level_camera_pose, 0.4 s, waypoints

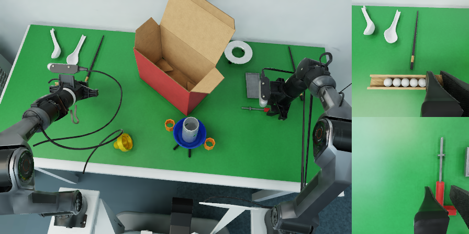R 325 812 365, -17 99 -4, 10 6 99, 34. L -303 766 428, 6 71 70, 100 1 -10, 14. Camera 861, 0 93 38, 100 0 0
R581703341483599496510506599034 L424692357506571570600501490014

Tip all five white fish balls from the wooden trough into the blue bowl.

R582699341485599497509505599036 L424692357506571570600501490000
